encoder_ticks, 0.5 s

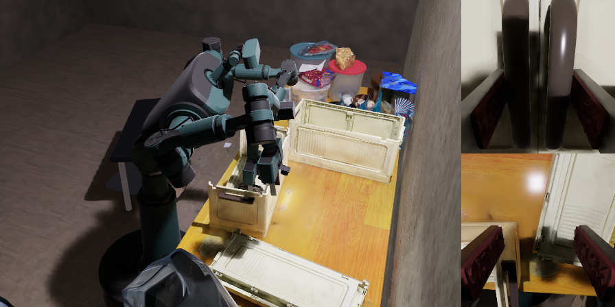R joints 69 74 140 110 -82 54 95, 529 -216 327, 17 -3 -98, -18 -98 0, 47. L joints -44 98 42 -105 98 -48 75, 432 122 48, 0 0 -100, -17 -99 0, 37. Base. Head 0 75. Camera 518 -1413 1272, -9 82 -56, 99 11 0
2832,2893,3641,3298,1112,2658,3128,47,1545,3169,2531,859,3161,1507,2902,37,0,0,2048,2048,2901

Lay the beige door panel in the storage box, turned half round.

2832,2893,3641,3298,1112,2658,3128,48,1545,3169,2532,860,3162,1507,2899,62,0,0,2048,2048,2902
